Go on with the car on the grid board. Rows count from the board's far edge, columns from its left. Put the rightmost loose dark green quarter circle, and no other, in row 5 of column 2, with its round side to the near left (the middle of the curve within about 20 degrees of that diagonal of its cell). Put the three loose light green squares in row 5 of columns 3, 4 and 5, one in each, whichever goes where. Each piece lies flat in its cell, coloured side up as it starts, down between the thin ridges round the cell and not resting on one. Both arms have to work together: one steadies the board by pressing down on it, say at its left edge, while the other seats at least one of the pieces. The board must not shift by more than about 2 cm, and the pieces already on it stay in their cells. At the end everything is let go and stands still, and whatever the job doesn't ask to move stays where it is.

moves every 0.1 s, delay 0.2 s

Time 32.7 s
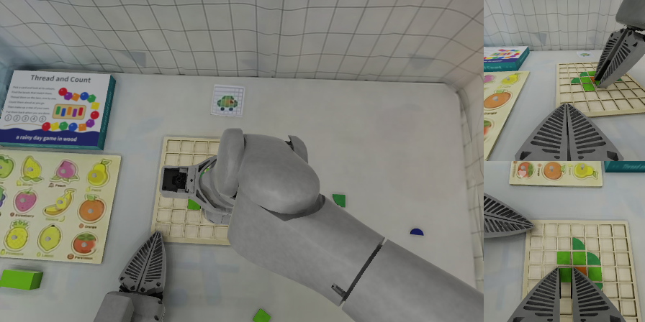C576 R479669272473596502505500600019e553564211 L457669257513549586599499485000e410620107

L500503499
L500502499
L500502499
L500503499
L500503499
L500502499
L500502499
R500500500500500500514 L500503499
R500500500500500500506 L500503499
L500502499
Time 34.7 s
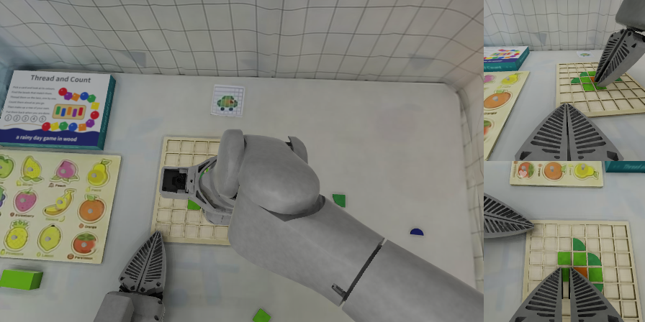C576 R478670272473596501505500600007e553564211 L457669257513549586599499485000e410620107

L500503499
L500502499
R500502500 L500502499
R500504500 L500503499
R500504500 L500503499
R500503500 L500502499
L500502499
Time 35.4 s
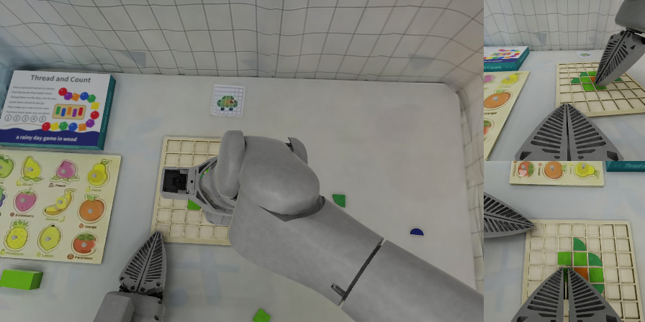C576 R478670272473596501505500600004e553565211 L457669257513549586599499485000e410620107

L500503499
L500503499
L500502499
L500502499
L500503499
L500503499
L500502499
L500502499
L500503499
L500503499
L500502499
L500502499
R500498500 L500502499
R500496500 L500502499
R505491491500503499500 L500502499
R509487482499506499500
R519487470499510498524
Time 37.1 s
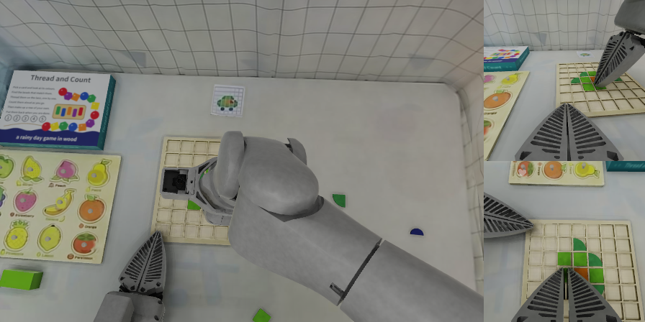C576 R478670271473596502506500600004e554564211 L457669257513549586599499485000e410620107

R525489461500514497524 L500501500
R530492454499515497514
R532498452498515497500
R532503450498515497500
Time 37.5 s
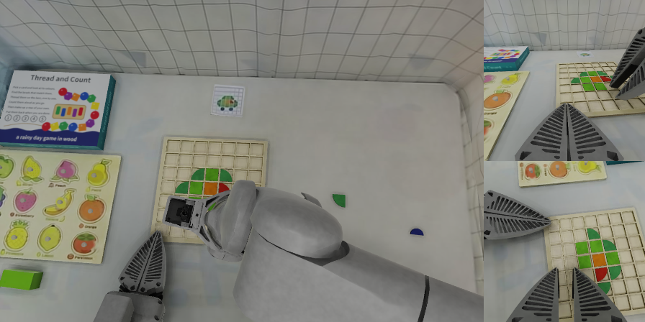C576 R483665258475597506521500598026e566562211 L457669257513549586599499485000e410620107

R531505449498515496500
R531506448498515496500e534499487
R531504447498516497500e538490486
R527498461500515498500
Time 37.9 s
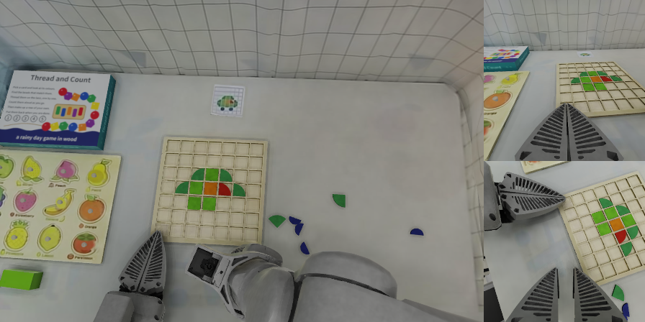C576 R493666239480598508541501591027e578568206 L457669257513549586599499485000e410620107

R521498471501512498500
R514500477501509499500
R510501482500506499500
R506502489499504500500e506484499
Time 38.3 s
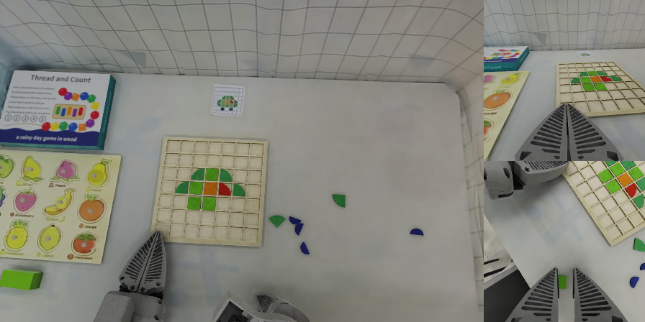C576 R502667223485598511558500582027e590566201 L457669257513549586599499485000e410620107

R504503494e503481502
R499496505
R499497503
hold
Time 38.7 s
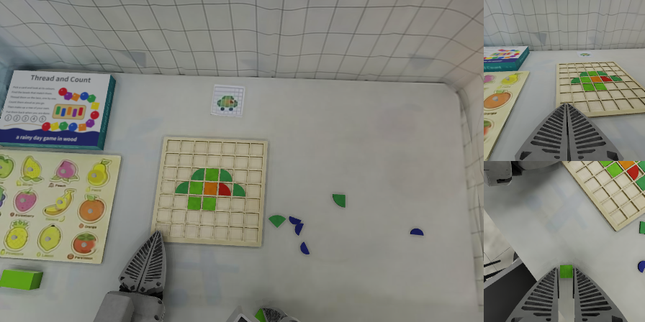C576 R505669218486598510562501579027e593563200 L457669257513549586599499485000e410620107

hold
hold
hold
hold
hold
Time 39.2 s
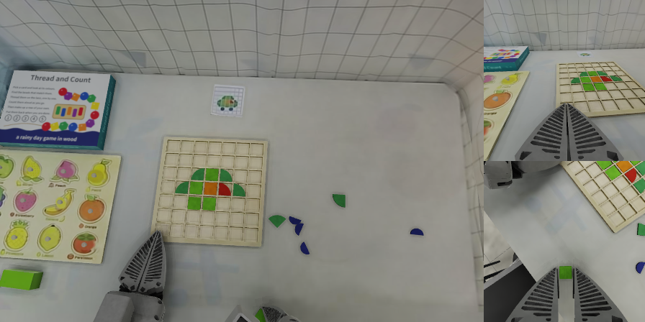C576 R505668219485598511562501579027e593562200 L457669257513549586599499485000e410620107

R500502500
R500504499500499500500
R500506499
R501508497500499499500e497493503
R501508497e497490504
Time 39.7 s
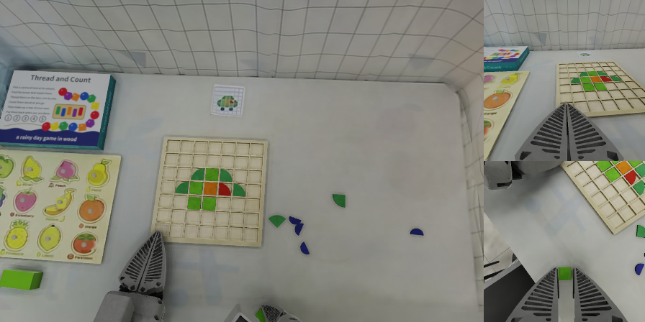C576 R504668219485598511561500579027e593562201 L457669257513549586599499485000e410620107

R498500503
R499500502
R500502501
R500502500
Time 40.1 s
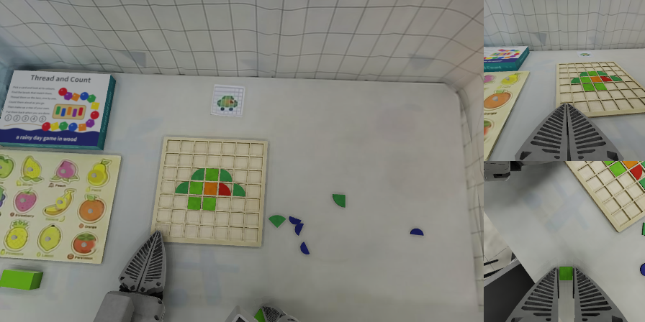C576 R505671218486598511560500580027e592560201 L457669257513549586599499485000e410620107

R500503500e499492502
R500503499e498490502
R499500503
R500500503500500501495
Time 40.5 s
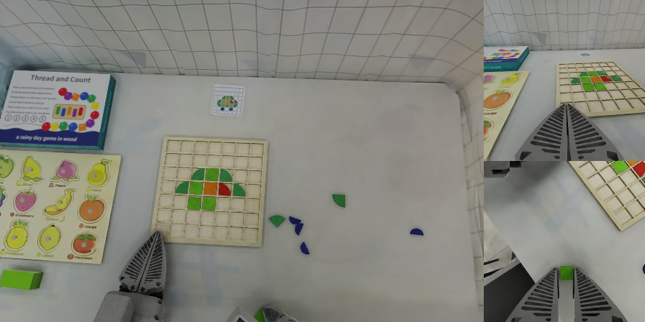C576 R505672218486598511560500580027e591559202 L456669257513549586599499485000e410620107

R500501503500500501495
R500500500500500500495
R500500500500500500495
R499500499500500500495
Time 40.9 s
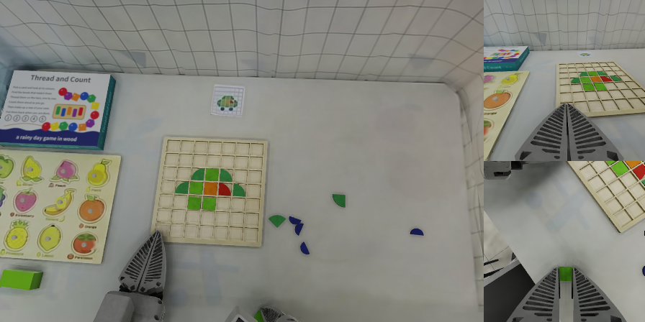C576 R504672218486598511560500580022e591557202 L456669257513549586599499485000e410620107

R499500500500500500495
R500500500500500500495
R500500499500500500495
R500500499500500500495
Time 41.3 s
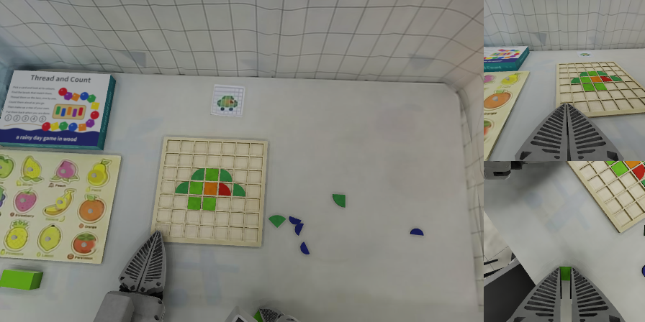C576 R504672218486598511560500580016e591557202 L456669257513549586599499485000e410620107

R500500500500500500495
R500500500500500500508
hold
hold
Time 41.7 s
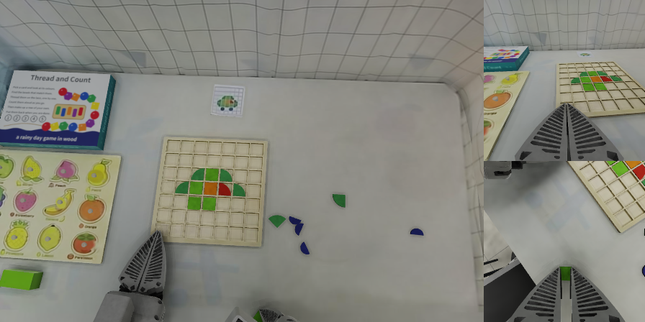C576 R504672218486598511559499580016e591557202 L456669257513549586599499485000e410620107

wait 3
R500501500500500500514
R500501500500500500508
R500501500
R500502501
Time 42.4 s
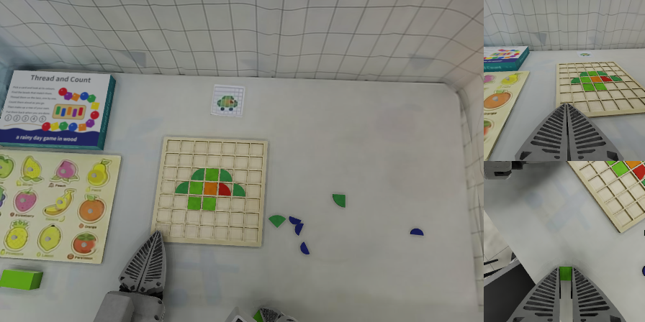C576 R504672218486598511560500580022e591557202 L456669257513549586599499485000e410620107

R500502501500500500495
R500501500500500500495e498492502
R501501501500500500495e499492502
R501501502500500500495
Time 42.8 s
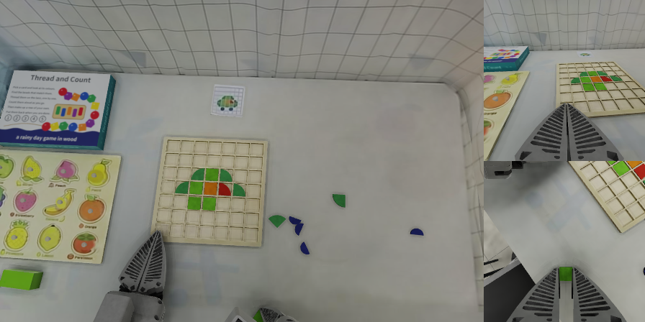C576 R504672218485598511559500580022e591558202 L456669257513549586599499485000e410620107

R502501501500500500495
R502500500500501500495
R501500499500500500508
hold
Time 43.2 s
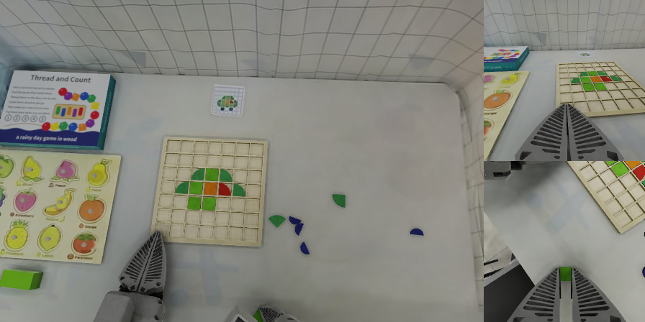C576 R504672219485598511559500580020e591557202 L456669257513549586599499485000e410620107

hold
R500497499
R500493499
R497488509500497500500
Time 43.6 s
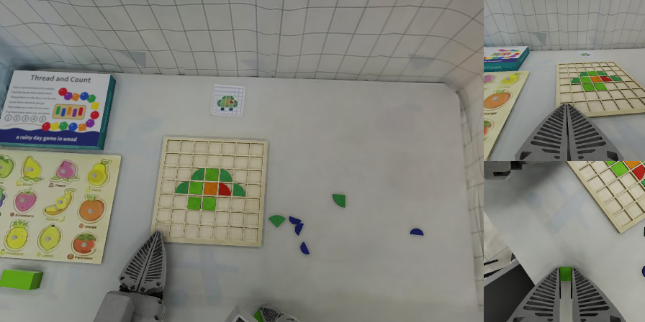C576 R504672218485598511559500580020e591556202 L456669257513549586599499485000e410620107

R494485520500495500500
R488485538501490500500
R485488548501486500500
R485492551501484499500
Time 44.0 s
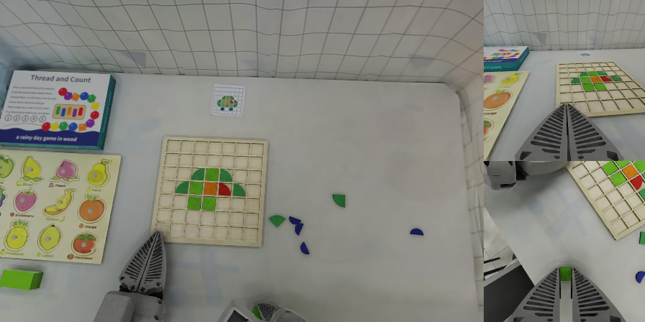C576 R502668223484598509555501584020e588554204 L456669257513549586599499485000e410620107

R484496549500484499500
R483500546499485499500
R482501545499485500500
R481502545499485500500
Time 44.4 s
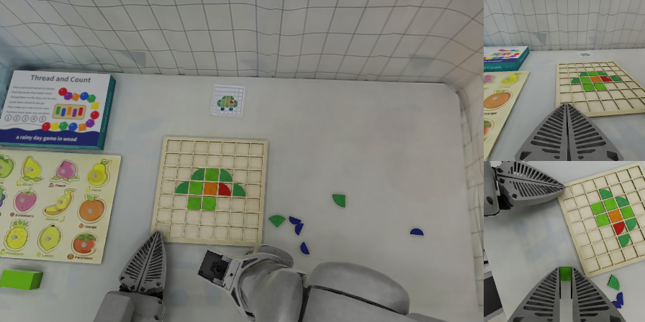C576 R496665244482598507534499594020e576553209 L456669257513549586599499485000e410620107

R480501549500485500500
R480500544501487500500
R482502536501488501500
R487506522500492501500
